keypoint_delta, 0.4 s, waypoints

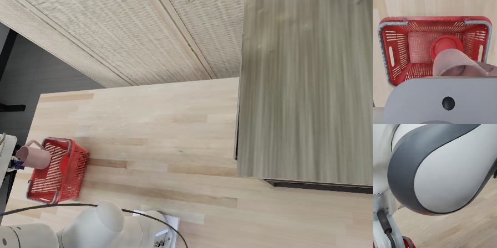R -962 608 156, 0 100 0, 19 0 98, 5. Camera 869, -38 87 32, 91 40 0

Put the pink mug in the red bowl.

R500610500502500506500500495
